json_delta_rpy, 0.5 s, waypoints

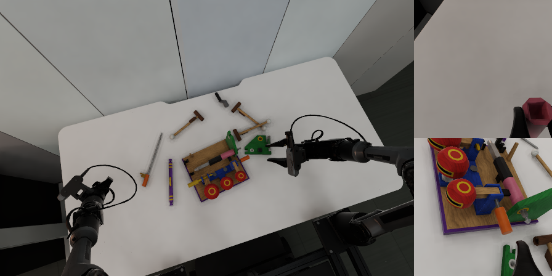R 304 -158 147, 39 72 -57, 90 -16 41, 44. L 397 466 94, 52 19 -83, 50 -86 12, 21. Camera 197 119 916, 29 -10 -95, -33 -94 0

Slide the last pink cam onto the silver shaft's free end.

{"right": {"position": {"x": 0.0, "y": 0.3, "z": 0.1}, "rotation": {"roll": 0.1, "pitch": 0.0, "yaw": 0.0}}, "left": {"position": {"x": -22.0, "y": -88.2, "z": 16.9}, "rotation": {"roll": -20.7, "pitch": 15.7, "yaw": 23.1}, "grip": 0.00}}
